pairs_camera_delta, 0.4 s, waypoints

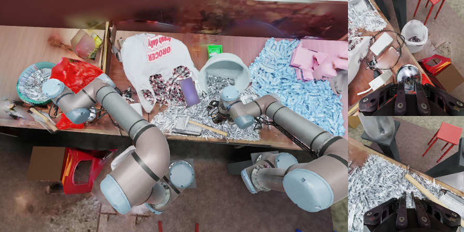R 276 36 1187, 8 44 89, -92 37 -10, 15. L -460 -23 1073, -1 27 96, -66 73 -20, 25. Camera 1208, 0 -27 -96

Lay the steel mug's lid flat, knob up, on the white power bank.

R: position x=+0 y=+0 z=+0 rotation rx=+0.1 ry=+0.0 rz=+0.0 | L: position x=+119 y=-12 z=+57 rotation rx=-0.2 ry=-1.7 rz=-7.1 grip=-24
